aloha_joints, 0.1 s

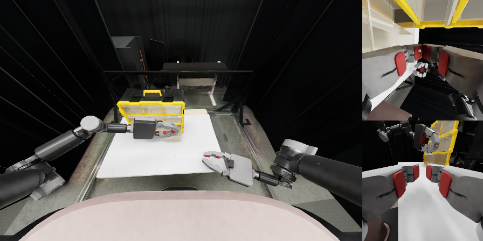R joints -49 86 28 47 -16 -124 27, 323 -145 56, 36 93 -4, 93 -36 0, 24. L joints -118 -65 139 -91 -93 41 -31, 464 14 143, 18 -93 -33, 6 -32 94, 9. Torso joints 26. Base. Camera 78 -1 680, 66 -1 -75, -1 -100 0
[-2.067, -1.141, 2.420, -1.595, -1.616, 0.714, -0.545, 0.08, -0.858, 1.492, 0.495, 0.819, -0.287, -2.169, 0.468, 0.23, 0.026, 0.000, 0.000, 0.000]

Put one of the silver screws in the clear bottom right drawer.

[-2.070, -1.146, 2.417, -1.587, -1.617, 0.712, -0.543, 0.08, -0.858, 1.492, 0.495, 0.819, -0.287, -2.169, 0.468, 0.22, 0.026, 0.000, 0.000, 0.000]
